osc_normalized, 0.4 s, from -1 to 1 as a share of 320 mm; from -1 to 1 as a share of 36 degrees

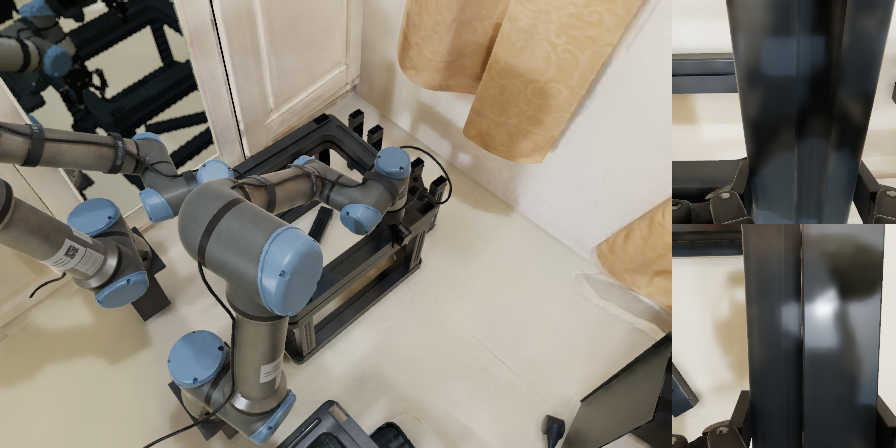R 550 -204 328, 5 0 -100, -1 -100 0, 63. L 240 126 328, 0 34 -94, -100 0 0, 57. Camera -25 -670 1494, 36 41 -84, 76 -65 0

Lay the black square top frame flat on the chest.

[0.000, 0.005, -0.013, 0.000, 0.000, 0.000, 0.49, 0.001, 0.005, -0.009, 0.000, 0.000, 0.000, 0.62]
